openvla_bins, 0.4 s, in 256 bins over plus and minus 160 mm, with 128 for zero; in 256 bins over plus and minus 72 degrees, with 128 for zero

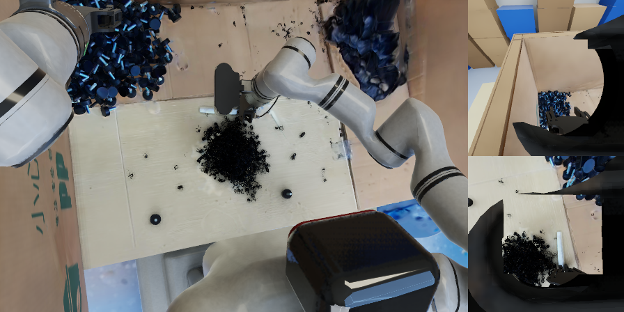R 16 -116 895, -24 11 96, 0 -99 11, 8. L -200 -191 473, -20 -49 85, 97 0 23, 62. Camera 857, 24 -10 -97

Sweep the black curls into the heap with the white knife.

145 125 104 130 127 118 0 128 128 128 128 128 128 255
